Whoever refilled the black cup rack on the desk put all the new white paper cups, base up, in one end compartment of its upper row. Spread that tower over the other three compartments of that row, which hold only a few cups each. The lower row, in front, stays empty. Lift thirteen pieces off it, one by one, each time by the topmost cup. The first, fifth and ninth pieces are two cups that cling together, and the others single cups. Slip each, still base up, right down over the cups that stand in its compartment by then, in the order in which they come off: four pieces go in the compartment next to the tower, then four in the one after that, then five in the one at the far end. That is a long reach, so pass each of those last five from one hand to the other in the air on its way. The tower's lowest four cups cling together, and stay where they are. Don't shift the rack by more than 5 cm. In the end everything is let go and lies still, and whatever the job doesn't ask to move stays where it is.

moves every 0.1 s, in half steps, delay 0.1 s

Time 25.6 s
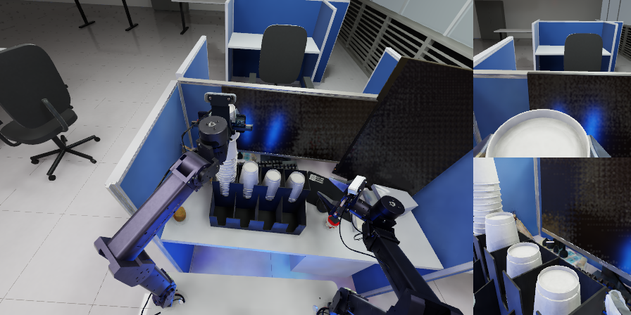C547 R587646349430503571571502570088 L495580377508493599600499492063

L545454462503498506500
L577488443
L593504432
L590524444496498504500
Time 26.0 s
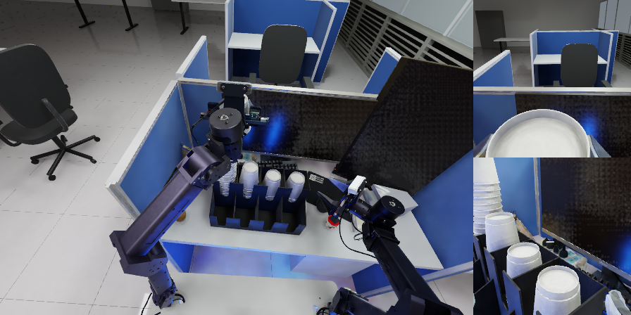C547 R587646349430503571571502570088 L509574366510491599600501490063

L575538463496496502500
L548562500492496501500
L534578525492496501500
L518598545492498499500
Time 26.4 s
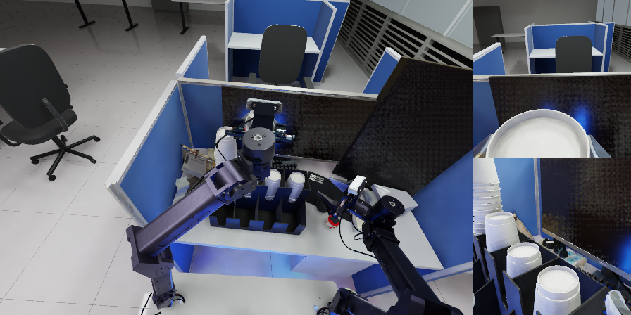C547 R587646349430503571571502570088 L521585364509496600600504491063

L512606549492498497500
L502610544494500497500
L495612537497500494500
L490598527499502494500
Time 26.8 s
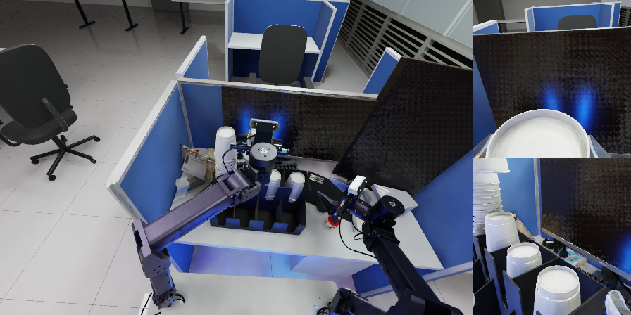C547 R587646349430503571571502570088 L522609373508502600600505492063

L488580519501502492500
L491548509503500492500
L492526505503500494500
L494506501
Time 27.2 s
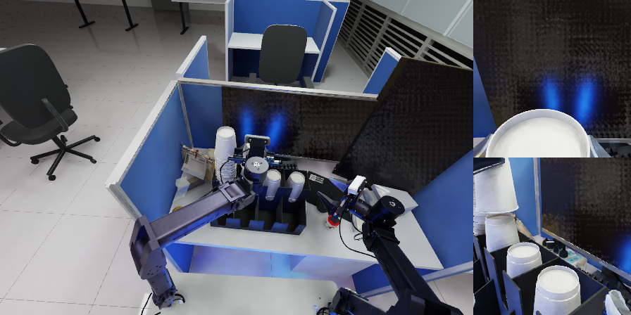C547 R587646349430503571571502570088 L521623376508502600600503492063

L496500498
L496494496
L496494496
L498496496
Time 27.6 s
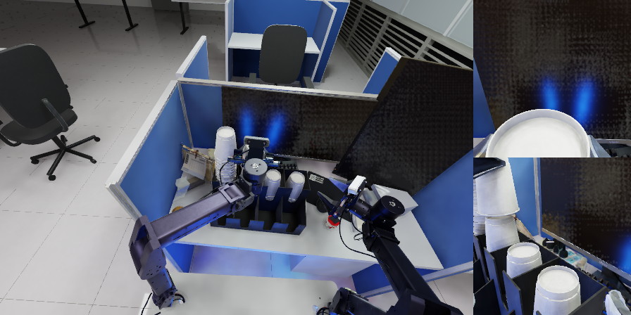C547 R587646349430503571571502570088 L520623376508502600600503491063

L498496498
hold
hold
L500514498
L500528500
